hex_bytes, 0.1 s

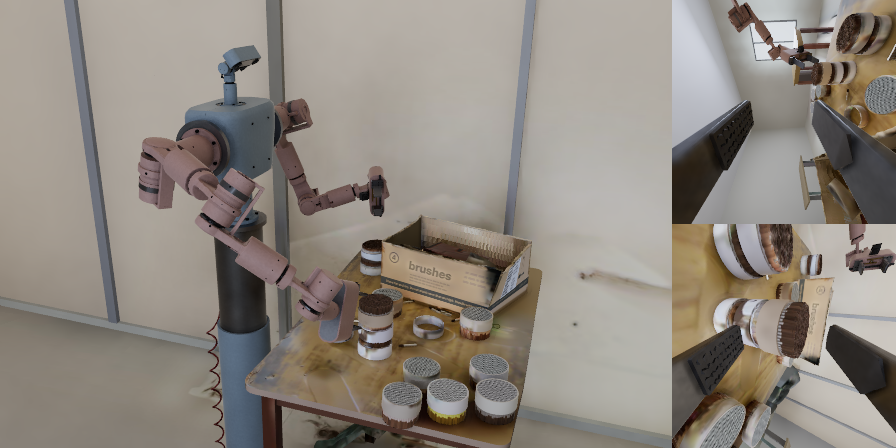R 60 788 1493, 38 43 82, 18 -90 39, 81. L 136 643 1947, -3 3 -100, 3 100 3, 57. Camera 953, 0 34 94, 100 0 0

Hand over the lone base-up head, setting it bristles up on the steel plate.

94B80081976A82480A0007D586C8A57318598C6508
